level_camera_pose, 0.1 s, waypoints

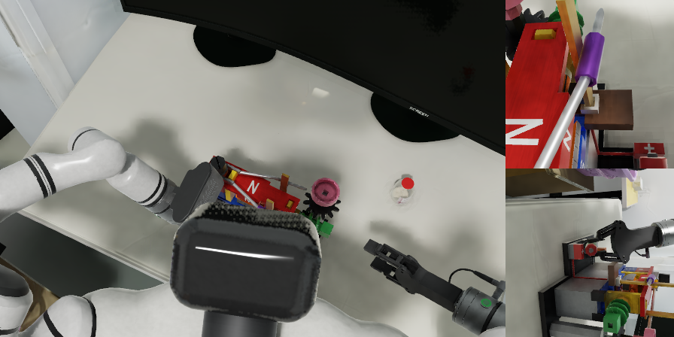R 195 815 229, -71 38 59, -33 -92 19, 53. L -42 935 288, 56 81 -17, -42 9 -91, 22. Camera 981, 0 91 42, 100 0 0
R549704307429538559467408519053 L489734322556581483458509409022

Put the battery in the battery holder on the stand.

L489735322546588488457510410000
